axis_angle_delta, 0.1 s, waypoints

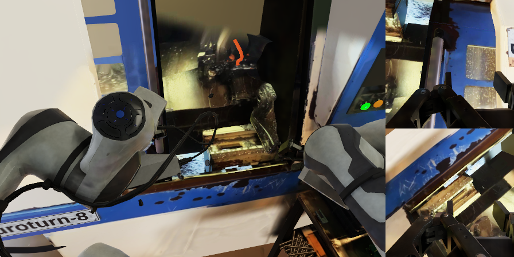R 394 -101 354, 37 44 -82, 7 86 50, 53. L 309 288 441, 55 24 -80, -47 88 -6, 56. Camera -122 53 966, 69 15 -71, 21 -98 0

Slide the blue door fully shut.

right position: -3.9 -6.8 0.5; rotation: -0.99 -0.14 -0.07 10.8; gripper: 5.2
left position: 2.9 -1.2 0.1; rotation: 0.29 -0.31 -0.90 8.7; gripper: 5.5
